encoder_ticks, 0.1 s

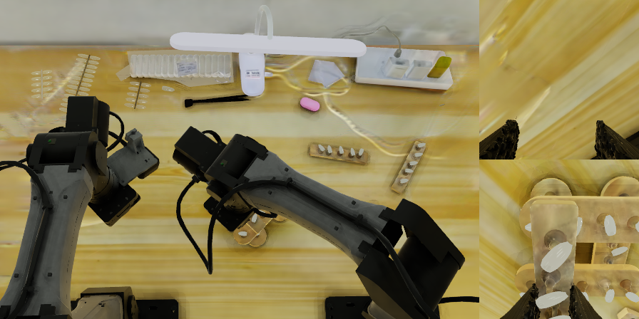R joints 53 100 73 -64 0 7, 184 18 88, -1 -2 -100, 71 -70 0, 21. L joints 1 74 55 -71 0 46, 197 234 112, -1 0 -100, -71 -70 1, 53. Camera 1 22 967, 30 0 -96, -1 -100 0
2650,3191,2884,1321,2046,2131,21,2059,2891,2678,1235,2049,2567,53

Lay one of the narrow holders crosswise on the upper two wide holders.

2651,3195,2852,1359,2046,2132,10,2059,2891,2678,1235,2049,2567,54
